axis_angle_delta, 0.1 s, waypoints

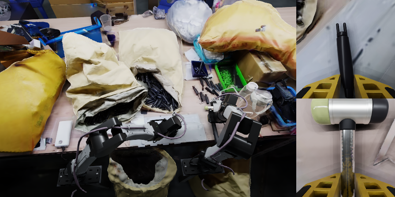R 253 -431 20, 31 -1 -95, -7 -100 -1, 14. L 224 -195 15, 44 -50 -75, -76 -65 -1, 14. Camera -130 -25 922, 52 -4 -85, -8 -100 0

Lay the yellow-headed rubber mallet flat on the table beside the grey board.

right position: 0.4 -0.4 0.0; rotation: -0.74 -0.59 0.33 0.7; gripper: 0.0
left position: 0.0 -0.3 0.2; rotation: -0.92 -0.39 -0.06 0.8; gripper: 0.0
